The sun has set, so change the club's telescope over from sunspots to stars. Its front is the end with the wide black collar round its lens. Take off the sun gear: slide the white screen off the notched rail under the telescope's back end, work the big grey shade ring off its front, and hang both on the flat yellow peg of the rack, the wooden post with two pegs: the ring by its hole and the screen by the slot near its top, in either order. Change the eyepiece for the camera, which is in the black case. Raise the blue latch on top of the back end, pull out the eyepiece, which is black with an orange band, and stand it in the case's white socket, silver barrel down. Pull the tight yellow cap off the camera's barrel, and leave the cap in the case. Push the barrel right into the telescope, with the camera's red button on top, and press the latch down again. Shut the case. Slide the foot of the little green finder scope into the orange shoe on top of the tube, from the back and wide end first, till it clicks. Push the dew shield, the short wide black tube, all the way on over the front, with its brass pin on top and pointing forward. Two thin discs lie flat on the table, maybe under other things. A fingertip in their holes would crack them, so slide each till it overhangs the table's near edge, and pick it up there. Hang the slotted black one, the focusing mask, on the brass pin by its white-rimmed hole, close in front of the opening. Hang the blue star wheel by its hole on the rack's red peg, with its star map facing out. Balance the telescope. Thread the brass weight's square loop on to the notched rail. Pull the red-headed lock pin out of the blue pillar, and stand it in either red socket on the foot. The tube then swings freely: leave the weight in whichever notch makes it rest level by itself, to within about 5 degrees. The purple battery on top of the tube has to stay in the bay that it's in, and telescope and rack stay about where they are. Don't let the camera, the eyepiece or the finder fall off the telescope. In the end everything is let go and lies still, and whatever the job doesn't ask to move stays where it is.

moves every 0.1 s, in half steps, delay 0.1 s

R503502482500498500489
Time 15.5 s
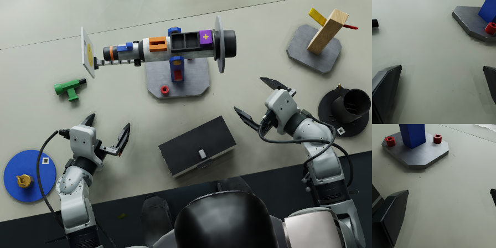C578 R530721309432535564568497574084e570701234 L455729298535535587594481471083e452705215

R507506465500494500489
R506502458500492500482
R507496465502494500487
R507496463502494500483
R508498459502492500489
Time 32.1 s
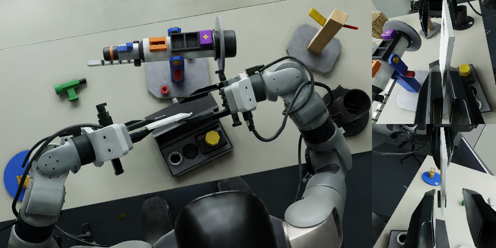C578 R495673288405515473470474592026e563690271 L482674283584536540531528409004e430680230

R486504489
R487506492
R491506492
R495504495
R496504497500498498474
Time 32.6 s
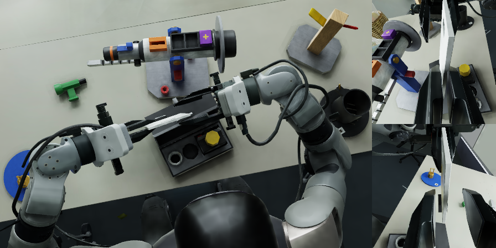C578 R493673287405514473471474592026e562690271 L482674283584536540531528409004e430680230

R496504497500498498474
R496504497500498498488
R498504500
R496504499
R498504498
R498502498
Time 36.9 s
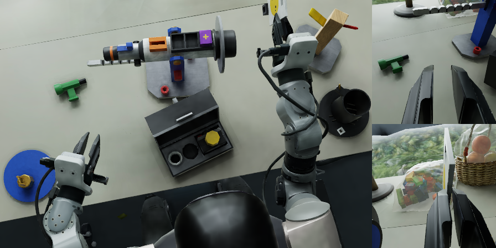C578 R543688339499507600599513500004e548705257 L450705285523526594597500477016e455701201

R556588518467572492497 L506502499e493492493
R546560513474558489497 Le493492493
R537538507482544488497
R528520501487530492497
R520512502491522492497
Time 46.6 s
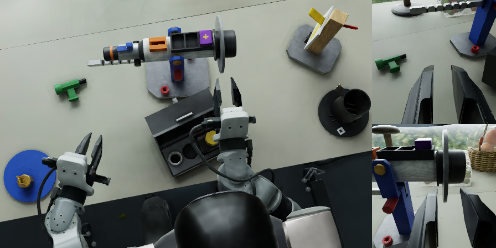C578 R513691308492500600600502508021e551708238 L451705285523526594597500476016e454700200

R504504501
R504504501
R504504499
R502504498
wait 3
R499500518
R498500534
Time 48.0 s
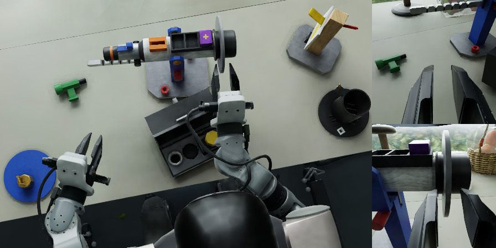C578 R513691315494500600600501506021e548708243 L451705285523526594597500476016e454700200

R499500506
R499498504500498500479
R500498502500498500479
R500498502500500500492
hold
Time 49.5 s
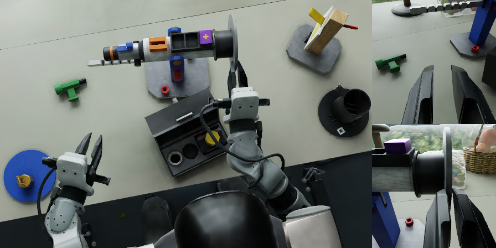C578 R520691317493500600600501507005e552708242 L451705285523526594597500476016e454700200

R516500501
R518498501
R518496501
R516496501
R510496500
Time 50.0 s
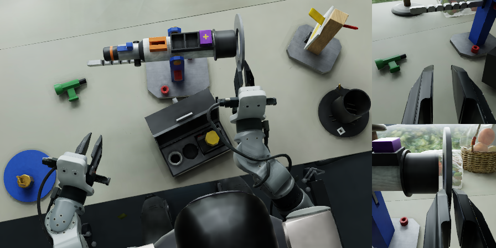C578 R523691317494501600600501506005e554708241 L451705285523526594597500476016e454700200

R504496499
R502496498
hold
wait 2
R513502505502504500496
R525504509502508500496
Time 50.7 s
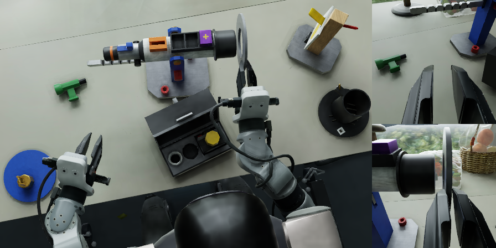C578 R524691317494500600600501506005e555707241 L451705285523526594597500476016e454700200

R544510514500514498496
R556512518500518498496
R574516540500526498496
R586518561502532498496
R591518578500540500496
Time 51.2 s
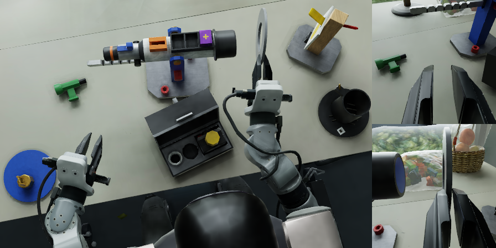C578 R536694324509499600600500491005e555707243 L451705285523526594597500476016e454700200

R590518584500546502496
R571516564498548502496
R557514541498548500496
R538506523498538498496
R529502518500530498496
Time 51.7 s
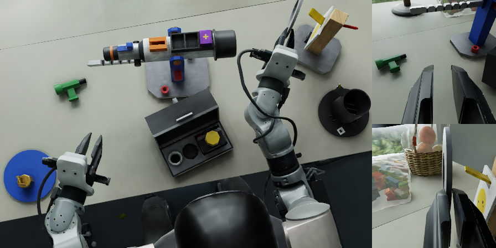C578 R549696337540501592592503460005e549706253 L451705285523526594597500476016e454700200

R519500510500518498496
R509496504500508498496
R502494502
R500492502
R498492502
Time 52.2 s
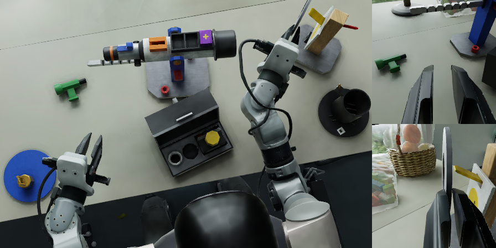C578 R552697338546501589589502454005e547705256 L451705285523526594597500476016e454700200

R498492502
R498492502
R498496502
hold
hold
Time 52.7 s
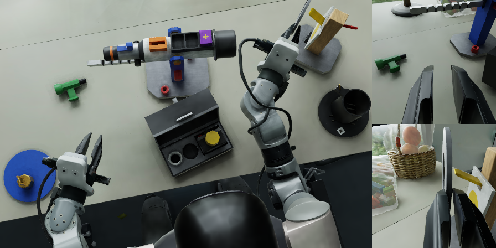C578 R552696338547500588588502453005e547705256 L451705285523526594597500476016e454700200

hold
R502504498
R507508495
R511510494498500500496
R511510494
R511508494
R514512492
R514512492
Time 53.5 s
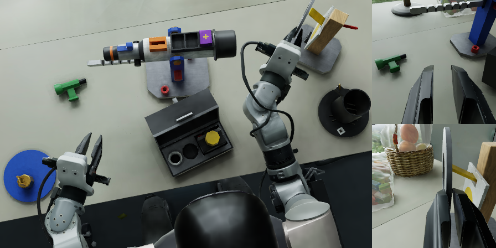C578 R554698337547501588588500453005e548706254 L451705285523526594597500476016e454700200

R513512494
R513512494
R515514495
R516516493
R516516493
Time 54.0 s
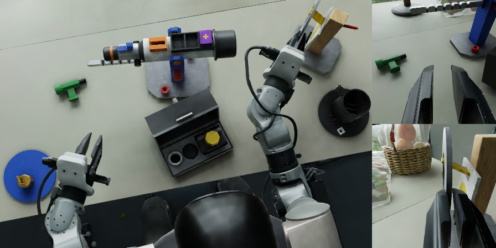C578 R556701336547501588588501453005e549706252 L451705285523526594597500476016e454700200

R511510496
R509506498
R506504499
R506504499
R506504499
R504504499
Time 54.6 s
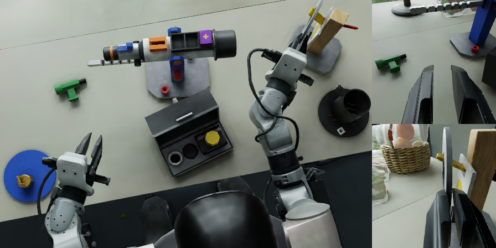C578 R557701335547501588588501453005e550707251 L451705285523526594597500476016e454700200

R504504499
R502502498
hold
hold
hold
R500500500500500500514
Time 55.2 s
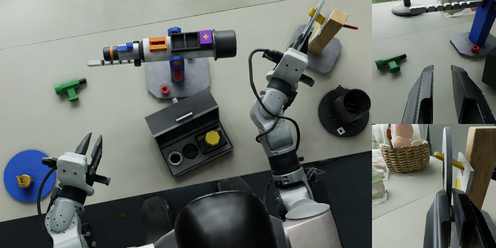C578 R557702335547501588588501453005e550707251 L451705285523526594597500476016e454700200

R500500500500500500510
R500500500500500500506
hold
hold
hold
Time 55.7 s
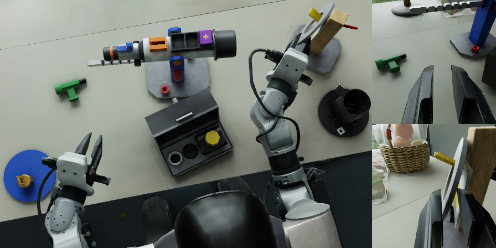C578 R557702335547501588588501453015e550707250 L451705285523526594597500476016e455701201

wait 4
R494500491 L504492511504498501500
R490500480 L510486524506496499500
R478500465 L521476542513492498500
R472498456 L529472554515490497500
R465498447498486500500 L538464570519486495507
R460498440496472497500 L544458579521484496507
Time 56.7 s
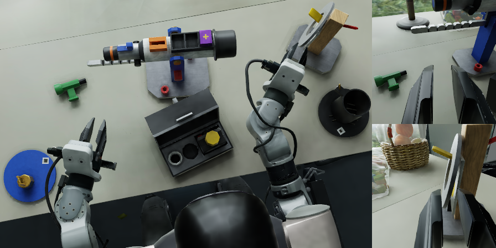C578 R555703329547502588588501453015e551707245 L454700293518517597598501482017e455704207

R460500444493448497500 L552450583521480496506
R461500450488430498500 L556448582519478495500
R460502452484420501500 L559452568511478498500e527510595
R464498451483420503500 L559462556504478501500e528502589
R467496447481420503500 L551476542500482502500
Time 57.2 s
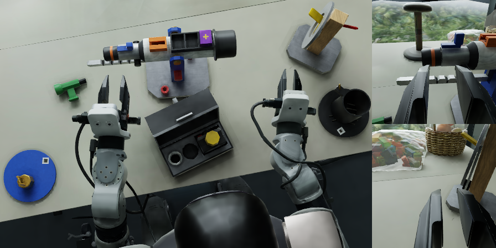C578 R547705314497512599600494503015e567701228 L465687313499501600600499501024e462709228

R472494444481422503500 L545478533500486502500
R477492451483434505500 L525492519497492504500
R483490458485446505500 L515498509
R494492468489460506500 L507500503
R498496475489470502500 L508496501
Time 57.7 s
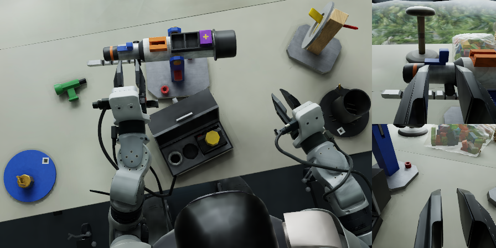C578 R542704303449525582585499553015e580689222 L470684317492502600600500508024e465709237

R506498487494486501500 L510496502
R509500496 L510494502
R512502500 L508494501
R512502502 L504496501
R512504502
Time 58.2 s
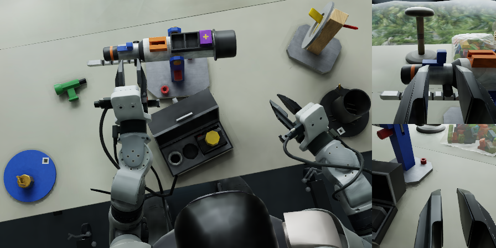C578 R541703301442526578580501560015e582686222 L471684317493501600600500507024e465709237

R512504502
R510504502
R506500501
hold
hold
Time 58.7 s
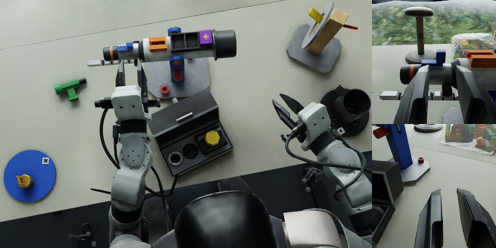C578 R542703301444526578581501558015e582686222 L471684317493501600600500507024e465709238

hold
hold
L499500518
L497498536
L494502546
L490506543
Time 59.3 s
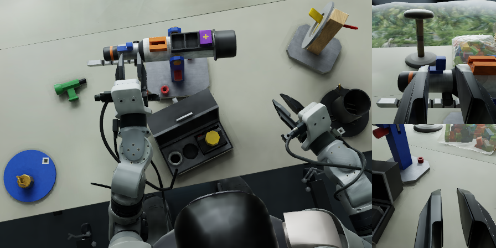C578 R542703301444526578581501558015e582686222 L470683322492501600600501508024e465708240

L492506531
L492504519
L494504509
L497502504
L498500502502498498476
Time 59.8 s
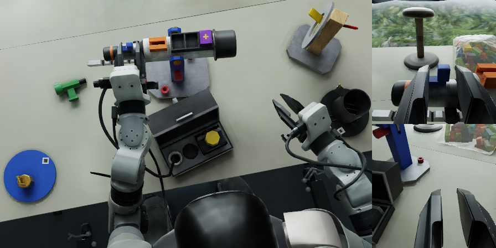C578 R542703301444526578581501558015e582686222 L470684326492502600600500508024e465707243

L498498502502498498476
L498500502500500500489
L500500502500500500489
L500500500500500500489
L496496501503500474490
L492492501504500448490
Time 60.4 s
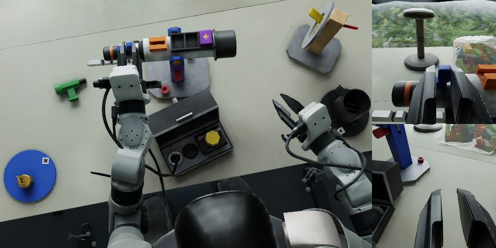C578 R542703301444526578581501558015e582686222 L469684326492501600600497508012e467707244

L488490500505500430490
Re500502500 L492494499503502454490e526502503
Re500502500 L498498498502502480490e500500500
Re500500500 Le484500497
L498496498503502472490
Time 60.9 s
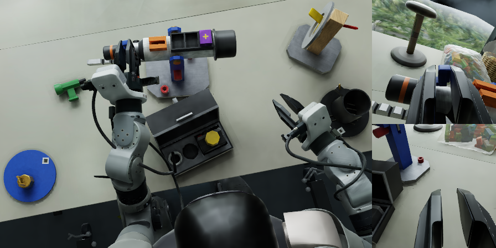C578 R542704301444527578581501558015e582686222 L468682326492501600594467508012e472707244

Re500502500 L498496498501502474490e506500499
Re500502500 L498498498501500482490e498500500
Re500500500 Le484500497
L498498500503502472490
Re500500500 L498498500503502472490e506500499
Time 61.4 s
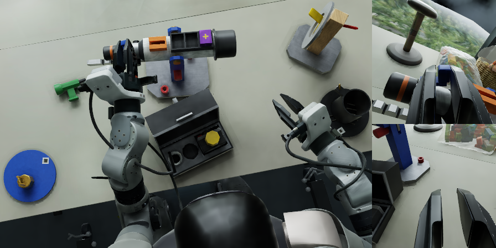C578 R542704301444527578581501558015e582686222 L468681326492501600588454507012e471707244

Re500500500 L498500500501500482490e498500498
Re500500500 Le484500497
L498498498501502472490
Re500500500 L498498498501502472490e504500499
Re500500500 L500498498500502480490e496500499
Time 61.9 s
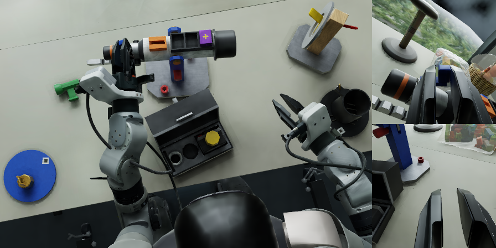C578 R542704301444527578581501558015e582686222 L467680326492501600578438507012e471707244

Re500500500 L504500499e482500497
L498498500503502472490
Re500500500 L498500500503500474490e505502497
Re500500500 L500500498501502482490e496502497
L498500498502502470490
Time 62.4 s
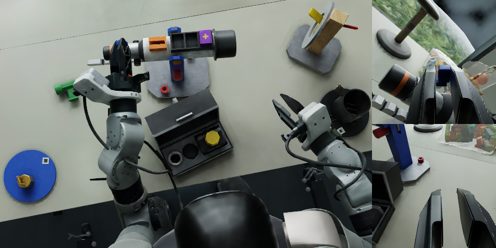C578 R542703301444526578581501558015e582686222 L466680326492501600571430506012e471707244

Re500500500 L498500498501502472490e502502498
Re500500500 L500500498502502480490e494502497
L500500500502502470490
Re500500500 L498500500503502472490e500502498
Re500500500 L502500500501502482490e493502497
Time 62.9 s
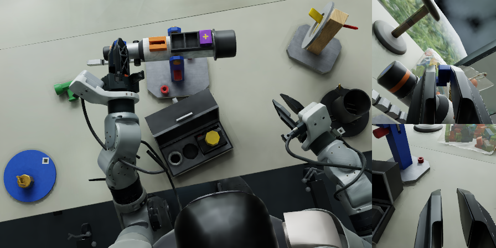C578 R542703301444526578581501558015e582686222 L465680326492501600553416505012e471708243

L500500500504504470490
Re500500500 L498500498501502472490e503502496
Re500500500 L502500498502502480490e496502497
L500500498502504470490
Re500500500 L500500498503502472490e503502496
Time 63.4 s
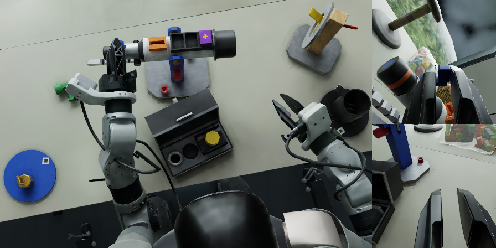C578 R542703301444526578581501558015e582686222 L464679325492501600541409504012e471708243

Re500500500 L502500498501504482490e494502497
L500500500504504470490
L500500498503502472490
L502498498502502480490
L506498499
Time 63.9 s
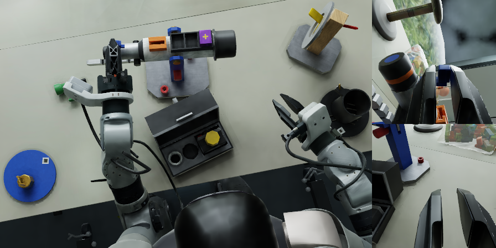C578 R542703301444526578581501558015e582686222 L462680325492501600521402503012e472708243

L508498499
L508498499
L508496499
L508498499
L506498499
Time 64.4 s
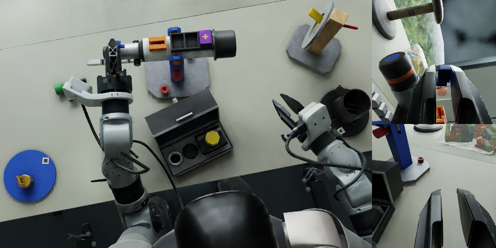C578 R542703301444526578581501558015e582686222 L462680325493502600520402503012e472708243

L504498499
L504498499
L504498501
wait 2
L504498501
hold
L502498500502502502514
L502498500502502502512
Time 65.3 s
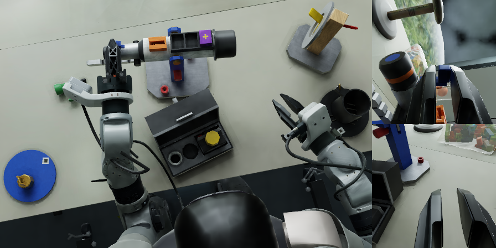C578 R542703301444526578581501558015e582686222 L463679325493501600520402503014e472708243

L500498500502500500509
L492504499
L492504499
L494504499
L494502499
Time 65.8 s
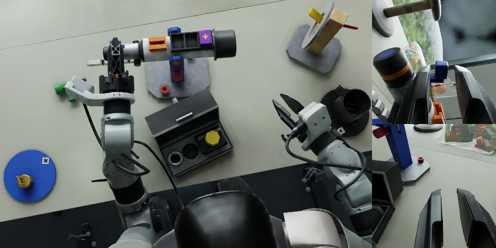C578 R542703301444526578581501558015e582686222 L464679325494500600520402501022e472708242

L496502499
hold
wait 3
L501500474
L502502447
L502504433504506499500
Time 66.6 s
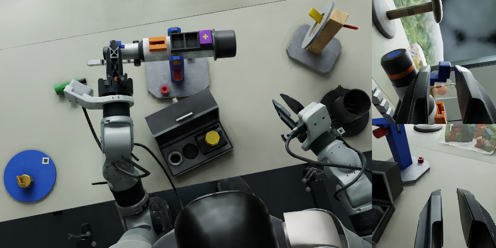C578 R542703301444526578581501558015e582686222 L462681321492502600520402503022e472709239

L502504435511512498500
L498512457517518497511
L491518474521520494511
L487528492522524490513
L482536499519524487508
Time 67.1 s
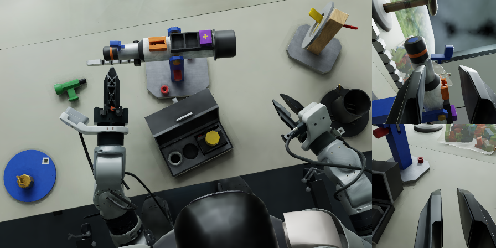C578 R542703301444526578581501558015e582686222 L462684312504490599518402489036e469711228

L486526501512516490500
L486522508508512489500
L488518512508512489500e495498517
L485518514506512489500e496498522
L488516510504510491500
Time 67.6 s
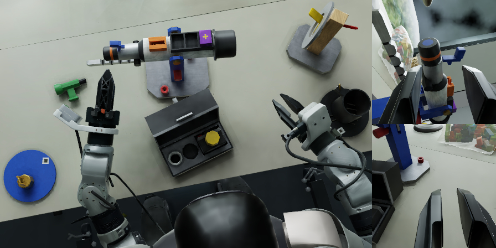C578 R542703301444526578581501558015e582686222 L459689314515481597509403479039e465711227

L491514506503506494500
L491512506503506493500
L488510508503506493500
L488512510503508493500
L489508506505506493500e502498521
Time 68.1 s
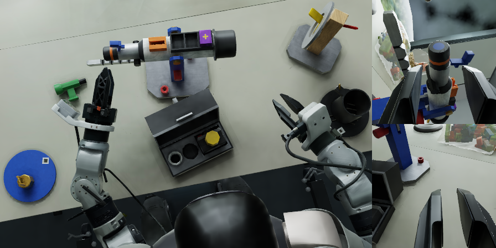C578 R542703301444526578581501558015e582686222 L458691316519478596504403477039e464710230

L491504502503502494500e509500516
L494504499
L492502499
L496500499
L496500499
